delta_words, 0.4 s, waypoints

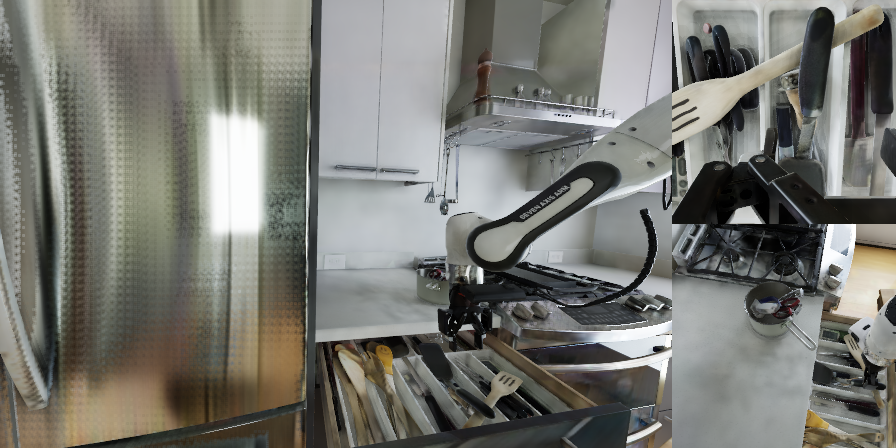R 346 361 556, 3 99 -12, -99 1 -17, 72. Camera 380, 0 9 100, 100 -3 0

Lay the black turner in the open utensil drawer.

R right 9 up 85 near 9 tipaway 7 tipleft 1 open 16
